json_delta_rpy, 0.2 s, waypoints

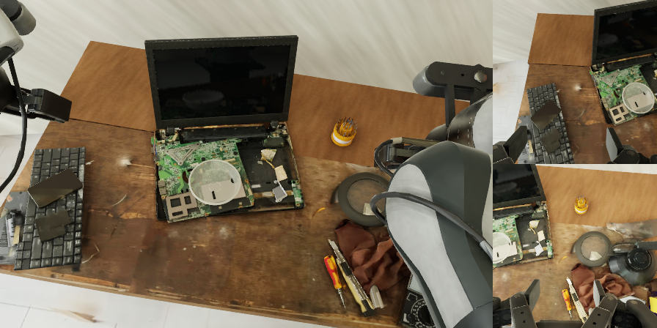R 359 -260 359, 43 5 -90, 5 -100 -3, 68. L 345 287 386, 48 -1 -88, 0 -100 1, 89. Camera 4 -22 845, 55 0 -83, 11 -99 8

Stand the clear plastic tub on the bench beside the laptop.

{"right": {"position": {"x": 15.9, "y": 22.3, "z": -21.5}, "rotation": {"roll": 1.3, "pitch": 2.5, "yaw": 1.6}, "grip": 0.31}}
